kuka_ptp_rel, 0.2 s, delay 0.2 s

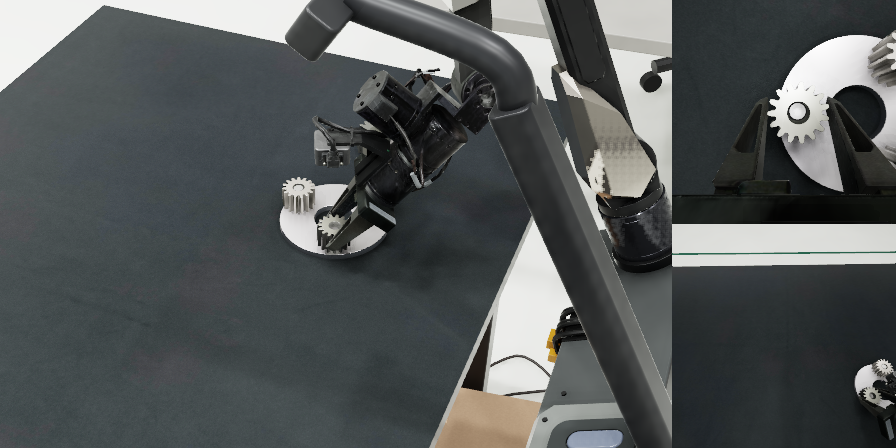R joints 32 87 -15 -48 -14 -6, 294 139 35, 59 26 -76, 40 -92 -1, 41. Camera -55 1006 841, 28 -71 -65, -93 -37 0

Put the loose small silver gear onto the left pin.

PTP_REL {A1 -0.20, A2 0.00, A3 -0.05, A4 0.09, A5 0.20, A6 -0.05}
GRIP(0.0)
